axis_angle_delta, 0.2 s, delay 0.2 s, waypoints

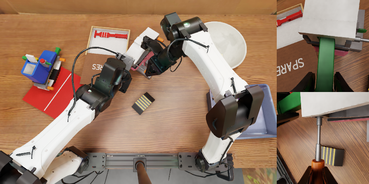R 331 -24 194, -16 52 -84, 65 -59 -49, 13. L 339 76 179, 68 -22 -70, -43 -89 -13, 20. Camera 55 23 816, 30 -1 -95, 0 -100 1

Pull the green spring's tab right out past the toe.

right position: 2.0 1.9 0.2; rotation: 0.74 -0.67 -0.01 7.7; gripper: 0.0
left position: -1.6 -2.5 0.4; rotation: -0.56 0.30 -0.78 10.7; gripper: 0.0
